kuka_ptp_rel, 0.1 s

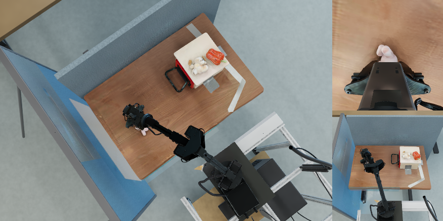R joints 26 35 -7 1 60 4, 362 174 17, 0 1 -100, 37 -93 -1, 41. Camera 141 162 1416, 13 -7 -99, -53 -85 -1

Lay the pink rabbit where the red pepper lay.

PTP_REL {A1 -0.05, A2 0.07, A3 0.00, A4 0.00, A5 -0.07, A6 0.04}
GRIP(0.0)
